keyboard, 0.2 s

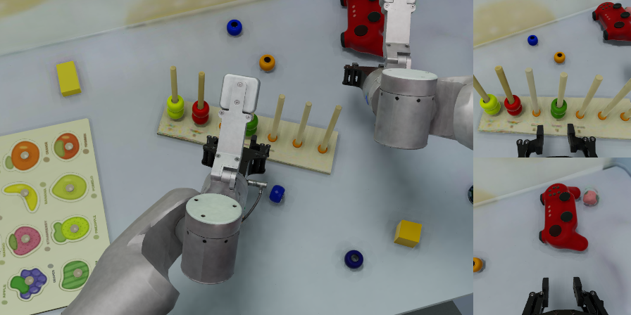R 202 767 488, 6 74 67, 100 0 -8, 33. L 4 779 372, 12 64 76, 99 1 -16, 33. Camera 842, 0 91 41, 100 0 0

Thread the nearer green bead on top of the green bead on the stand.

esc
